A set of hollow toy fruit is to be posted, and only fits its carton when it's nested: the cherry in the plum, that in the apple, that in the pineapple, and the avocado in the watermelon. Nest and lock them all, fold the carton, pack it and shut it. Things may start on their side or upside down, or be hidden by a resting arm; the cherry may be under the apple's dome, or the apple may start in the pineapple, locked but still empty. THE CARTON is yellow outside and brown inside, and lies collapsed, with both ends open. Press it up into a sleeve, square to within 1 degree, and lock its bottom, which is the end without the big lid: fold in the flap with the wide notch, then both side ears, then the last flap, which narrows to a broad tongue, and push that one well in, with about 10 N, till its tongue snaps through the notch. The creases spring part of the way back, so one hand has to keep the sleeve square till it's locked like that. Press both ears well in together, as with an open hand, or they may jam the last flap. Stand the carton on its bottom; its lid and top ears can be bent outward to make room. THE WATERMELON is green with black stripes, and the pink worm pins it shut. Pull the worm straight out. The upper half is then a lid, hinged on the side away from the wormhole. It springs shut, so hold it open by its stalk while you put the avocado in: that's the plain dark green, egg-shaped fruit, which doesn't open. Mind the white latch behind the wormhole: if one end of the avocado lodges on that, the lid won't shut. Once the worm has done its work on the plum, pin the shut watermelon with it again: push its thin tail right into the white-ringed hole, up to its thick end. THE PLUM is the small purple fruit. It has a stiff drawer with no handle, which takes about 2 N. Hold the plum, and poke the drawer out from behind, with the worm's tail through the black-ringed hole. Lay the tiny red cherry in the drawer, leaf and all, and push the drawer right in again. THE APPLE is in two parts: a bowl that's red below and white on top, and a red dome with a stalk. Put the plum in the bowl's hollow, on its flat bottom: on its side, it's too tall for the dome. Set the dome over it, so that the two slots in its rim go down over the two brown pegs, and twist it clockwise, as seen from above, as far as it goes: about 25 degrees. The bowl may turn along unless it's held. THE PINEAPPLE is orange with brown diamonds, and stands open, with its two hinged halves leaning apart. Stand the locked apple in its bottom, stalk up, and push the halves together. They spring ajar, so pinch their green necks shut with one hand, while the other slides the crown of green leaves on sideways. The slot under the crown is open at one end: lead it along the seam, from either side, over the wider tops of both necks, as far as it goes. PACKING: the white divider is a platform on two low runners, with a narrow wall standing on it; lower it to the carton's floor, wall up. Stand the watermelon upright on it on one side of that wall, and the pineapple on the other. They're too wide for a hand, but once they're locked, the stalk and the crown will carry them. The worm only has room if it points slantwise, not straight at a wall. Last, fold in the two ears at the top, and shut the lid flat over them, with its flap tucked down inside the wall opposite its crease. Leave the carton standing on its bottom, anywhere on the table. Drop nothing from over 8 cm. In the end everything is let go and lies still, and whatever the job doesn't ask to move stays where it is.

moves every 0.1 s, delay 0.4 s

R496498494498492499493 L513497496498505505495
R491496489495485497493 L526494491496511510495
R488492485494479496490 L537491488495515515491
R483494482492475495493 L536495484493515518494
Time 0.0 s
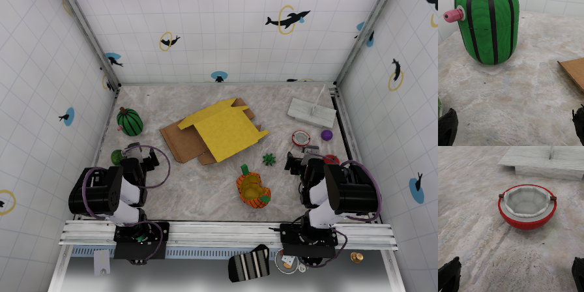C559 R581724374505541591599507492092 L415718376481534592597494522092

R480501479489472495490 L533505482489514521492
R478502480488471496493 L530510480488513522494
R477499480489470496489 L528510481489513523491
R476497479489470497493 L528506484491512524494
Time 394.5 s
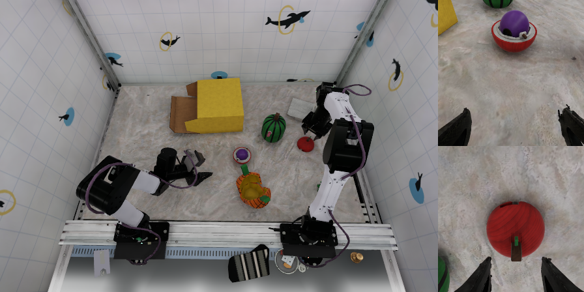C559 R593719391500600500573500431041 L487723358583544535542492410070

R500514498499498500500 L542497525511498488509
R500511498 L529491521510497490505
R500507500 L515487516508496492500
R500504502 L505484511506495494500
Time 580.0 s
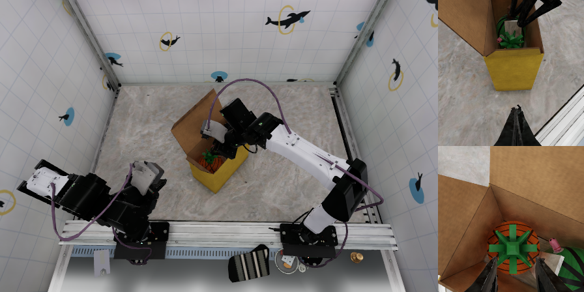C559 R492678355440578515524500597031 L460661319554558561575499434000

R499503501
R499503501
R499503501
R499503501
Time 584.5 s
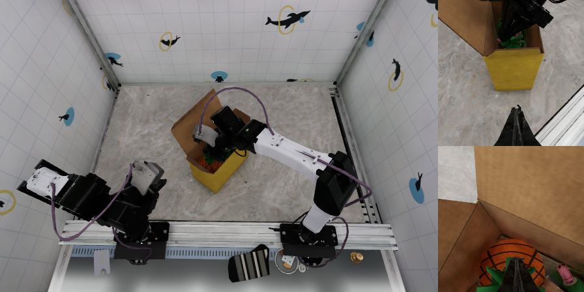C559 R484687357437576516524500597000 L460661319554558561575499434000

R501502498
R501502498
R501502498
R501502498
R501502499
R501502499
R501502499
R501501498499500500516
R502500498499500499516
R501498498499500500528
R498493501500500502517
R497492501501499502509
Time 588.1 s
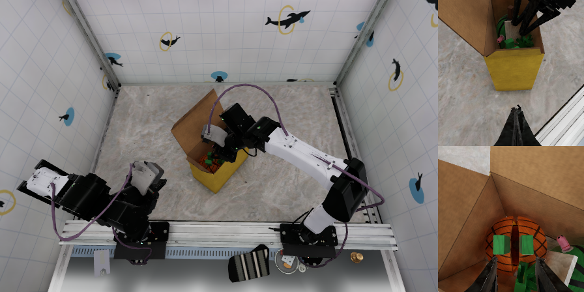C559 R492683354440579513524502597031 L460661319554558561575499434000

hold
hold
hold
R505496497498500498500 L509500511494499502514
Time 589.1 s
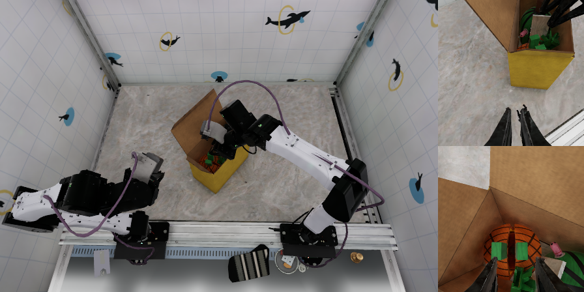C559 R491678355438577515524500597031 L456663326538565566587500450006

R526489495498505499506 L547488519484509493500
R529489495499505499500 L541486520486506493500
R536491493499508500512 L538490519485505494500
R542499491497509499511 L533494517484504496500
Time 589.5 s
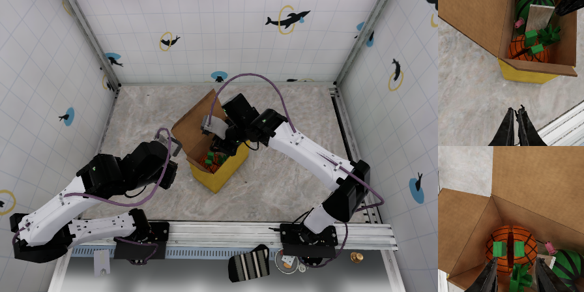C559 R492672355438576516525500597033 L466665333534580550585497448006

R547507491496511498506 L531496518483502497500
R549510491495512498510 L532503520481501498506
R548511490494512499510 L531509520480501499506
R544512491494511499506 L528512518481500499500
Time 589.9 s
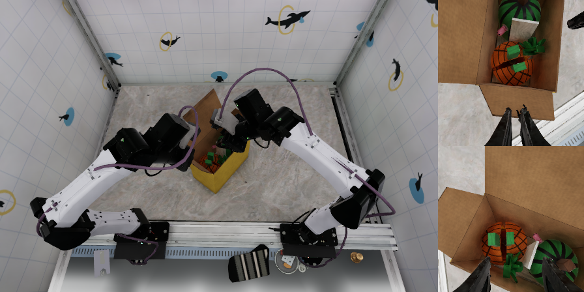C559 R500665356436573523531497595045 L478664342534586537585489448008

R539512491494510499507 L528513517483500498500
R532513491494508499507 L526512515486500496500
R527515492493507498500 L524509514488500495500
R518516492493504498500 L517505507491500495500
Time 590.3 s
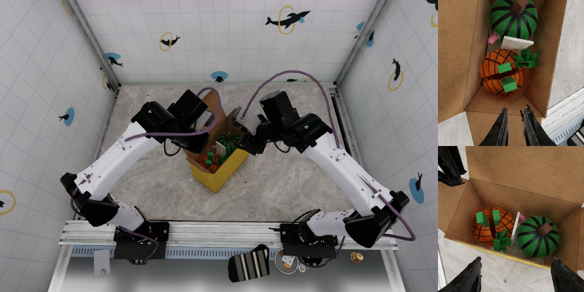C559 R515662356437570533543496590058 L487666351530592523586483452013

R509518492493502497500 L515506504493500495500
R504519492492500497500 L513507501495500494500
R503519492493500497500 L513509502496500494500
R503518492493500497500 L512512501495500496500
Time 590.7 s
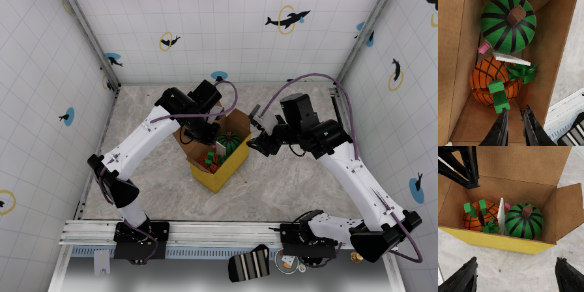C559 R525660355439568540552496585064 L493671358528595512587480456013

R503518493493500497500 L511514500495500496500
R502515494494500498500 L511513499496500496500
R501509496496500499500 L510514498495500496500
R500505498 L511512498496500496500
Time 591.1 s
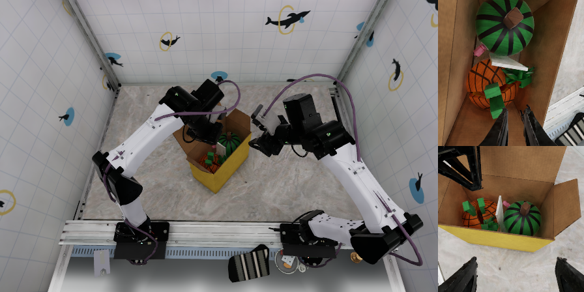C559 R526660355439569540553497585064 L494673358528595510587479456013

L511510498496500496500
L511507498496500495500
L511505499497500495500
L511504499497500495500
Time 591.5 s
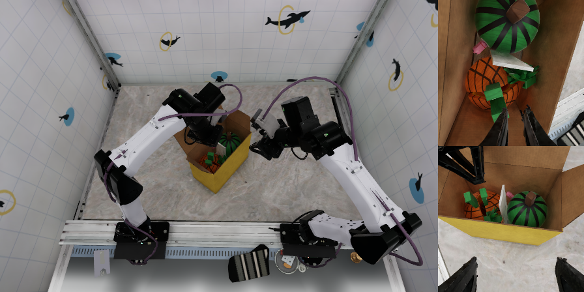C559 R527664353441572537553500585064 L494677358526596508588480456013

L511504498497500495500
L510504499497500495500
L510504499497500495500
L509502499497500496500
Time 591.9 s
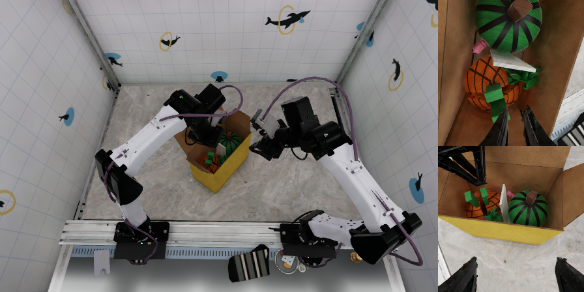C559 R527664353441572536553501585064 L494678358526596508588480456013

L507501499498500497500
L504501500
L502501500
hold
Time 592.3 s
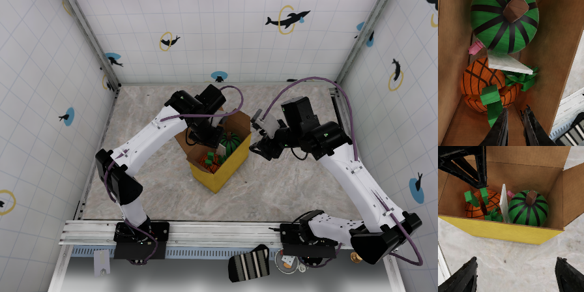C559 R527664353441572536553501585064 L495678358528596506587477457013

hold
hold
hold
L505502505506502496500
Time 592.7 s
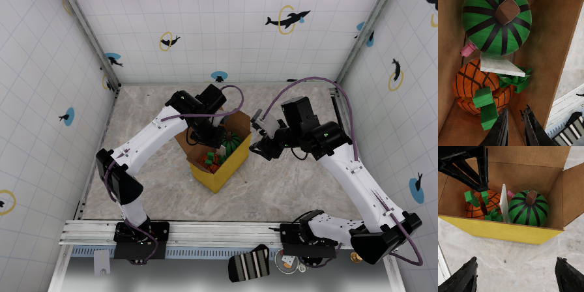C559 R527664353441572536553501585064 L497678357530595505587475457013

L511504509512504492500
L511506506514505491500
L511497503517506489500
L507491499517507490500
L503492497515506492500
L501492499513505494500
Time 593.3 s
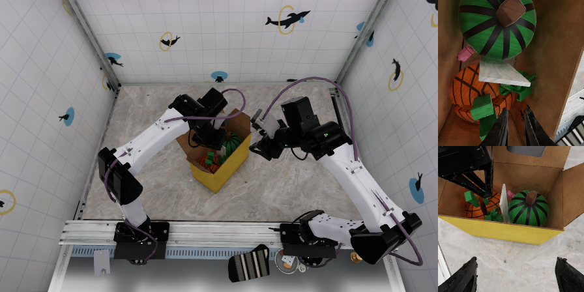C559 R527664353441572536553501585064 L497683358530595505587474457013

L501494502511503496500
L502494504510503496500
L501492505509502497500
L501492505509502498500
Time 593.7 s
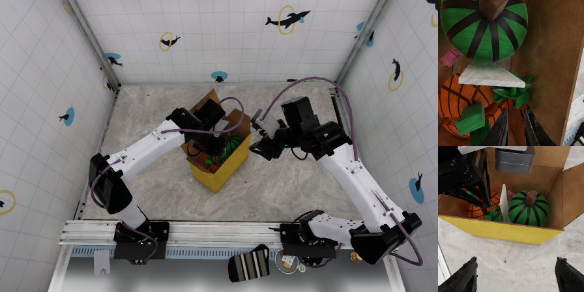C559 R527664353441572536553501585064 L499688355537592510583472451013

L502491505508502498500
L501492505508502498500
L500494504507501499500
L499496504506501500500
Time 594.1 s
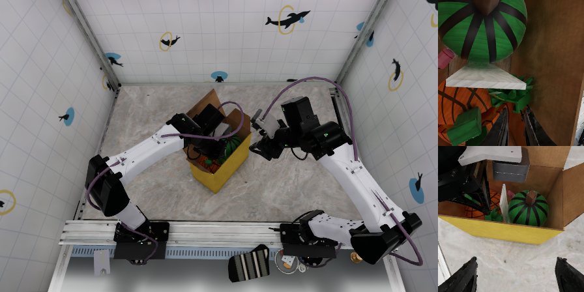C559 R527664353441572536553501585064 L500691355539591512582472450013

L499496503506502500500
L498495504506501500500
L498495503506501500500
L498493504506501500500
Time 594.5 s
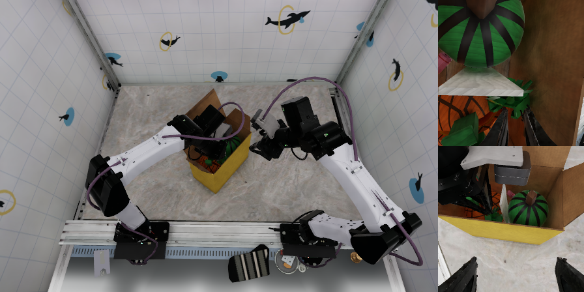C559 R527664353441572536553501585064 L501692355540591512581471449013

L498492504506501500500
L498492504506501500500
L498492504506501500500
L498492503506501500500
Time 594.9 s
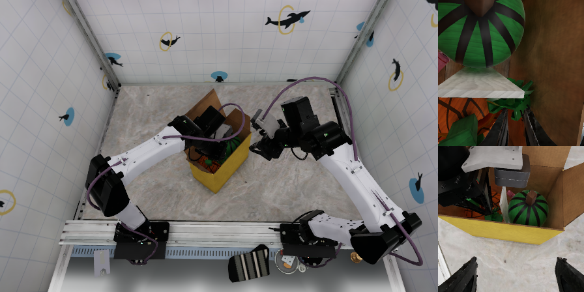C559 R527664353441572536553501585064 L501693355540591512581471449013

L498492502505501500500
L498494501503501499500
L499497501
hold
hold
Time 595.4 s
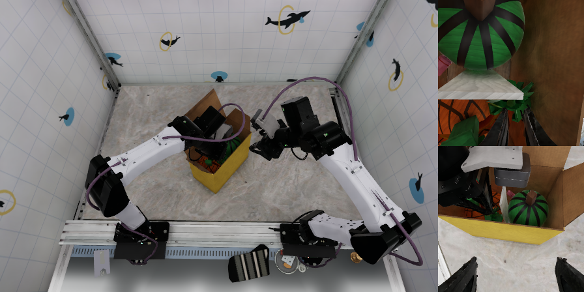C559 R527664353441572536553501585064 L501692355540591514581473447013

hold
L500502502
L500504503
L501503504
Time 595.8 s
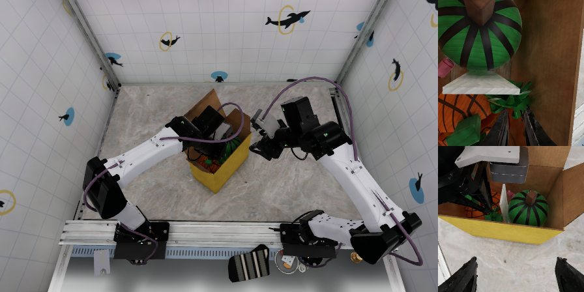C559 R527664353441572536553501585064 L501690355541590516580474446013

L501503504500499500500
L502505505
L503507505
L503509504
L503511504
L503513503
L503515502
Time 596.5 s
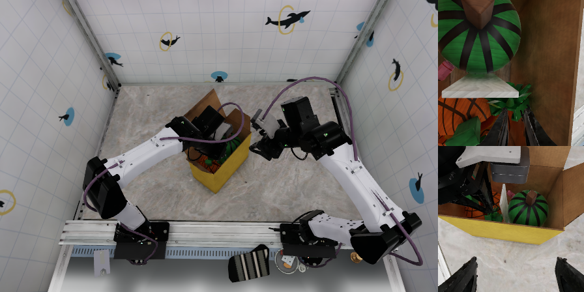C559 R527664353441572536553501585064 L501690356542589517579474445013

L502514502498499502500
L502511502498499502500
L502508503498499502500
L502508503498499502500
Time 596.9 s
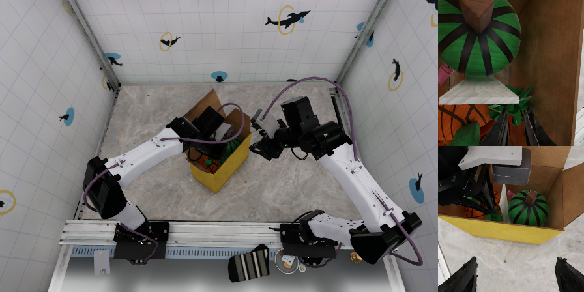C559 R527664353441572536553501585064 L501691356542589517579473445013

L502508503498499502500
L502508502498499502500
L502506502
L501502502
L501499502
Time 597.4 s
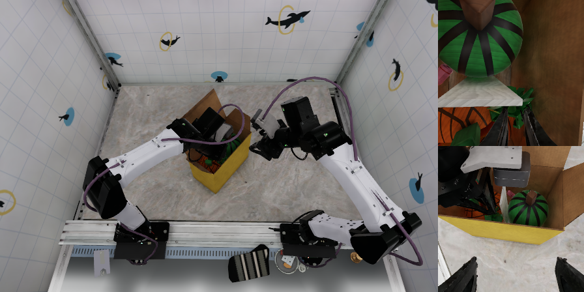C559 R527664353441572536553501585064 L501692356542589517579474445013

L501497501
L502497501
L502497501
L501498501
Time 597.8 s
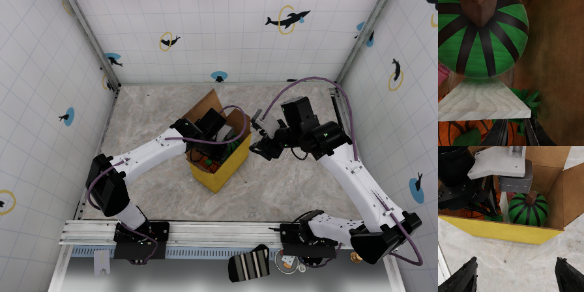C559 R527664353441572536553501585064 L501695357540590516580474446013

hold
hold
hold
L501501501
L503502501500500499500
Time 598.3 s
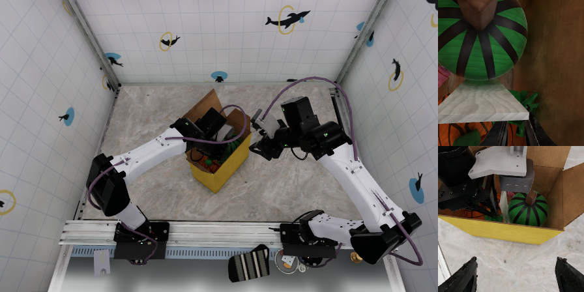C559 R527664353441572536553501585064 L502695357540590516580474446013

L503504501
L503505501
L502505501
L501505500
L500506499
L500506499
L500506498
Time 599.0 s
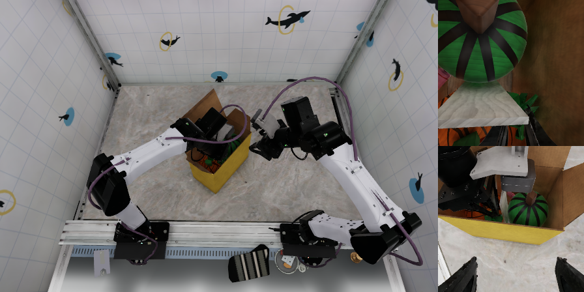C559 R527664353441572536553501585064 L502695357541590517580474446013

L500506498
L499506498
L499506498
L498506498
L498504498
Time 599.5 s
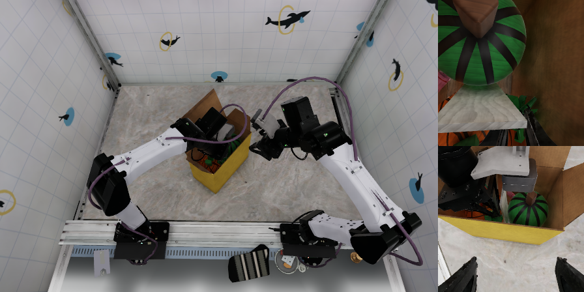C559 R527664353441572536553501585064 L503694358541589517580474446013

L499502499
hold
hold
hold
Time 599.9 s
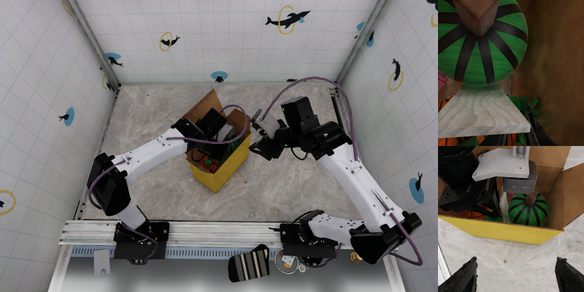C559 R527664353441572536553501585064 L503696358541590517580474446013

L500499500500500500495
L500499500500500500495
L500499500500500500495
L500499500500500500495
L500499500500500500495
hold
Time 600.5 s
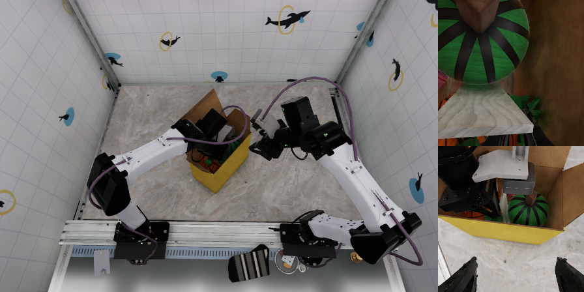C559 R527664353441572536553501585064 L502696358541590517580474446010

hold
hold
L500499500500500500506
hold
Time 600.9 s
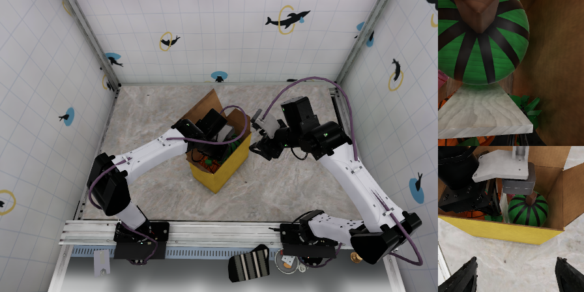C559 R527664353441572536553501585064 L502696358541590517580474446004

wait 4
L498498498499500501500
L497496497
L496493496
L496491496
L495489495
L496486495
L496484496
L496482496
L498481498
L500479499
L500483499
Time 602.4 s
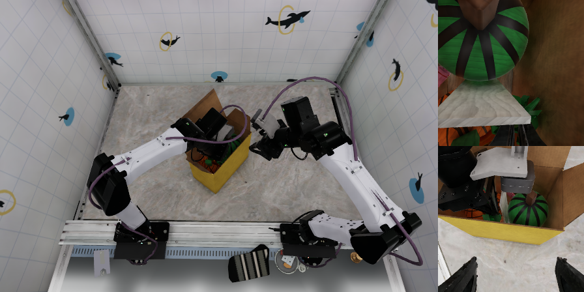C559 R527664353441572536553501585064 L502695357540590516580474446004

L499489499
L498496498
L498496498
L499496498
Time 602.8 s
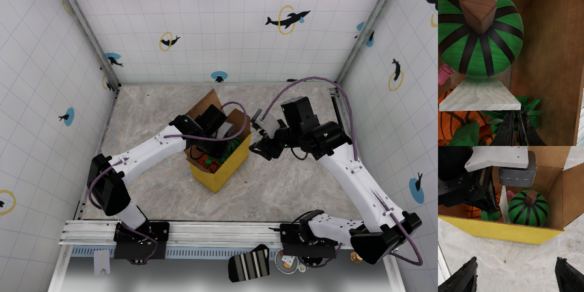C559 R527664353441572536553501585064 L502691357540590516580474446004

L499495499
L500495499
L500496500
L500498500
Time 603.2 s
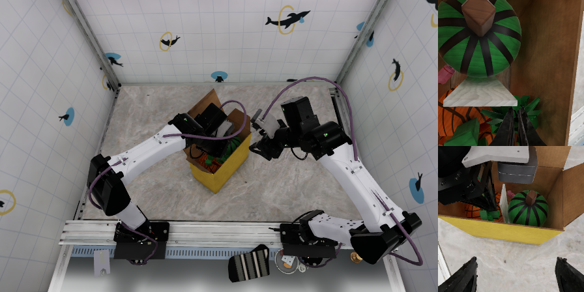C559 R527664353441572536553501585064 L502690357540590516580474446004

hold
hold
L497495497
L495490495499500501500
